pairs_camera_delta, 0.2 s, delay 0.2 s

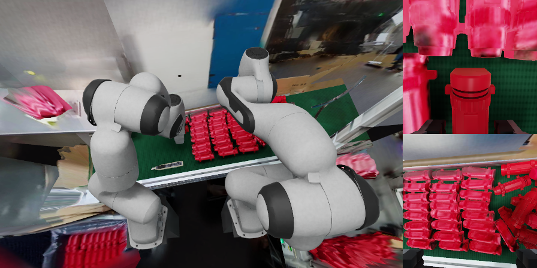R 168 -115 950, 0 47 88, 99 -11 6, 78. L -117 -25 1197, 0 41 91, 15 90 -40, 40. Camera 1101, -2 -46 -89

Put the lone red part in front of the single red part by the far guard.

R: grip=+1 | L: position x=+0 y=-2 z=-9 rotation rx=+0.1 ry=+0.0 rz=+0.1 grip=-5
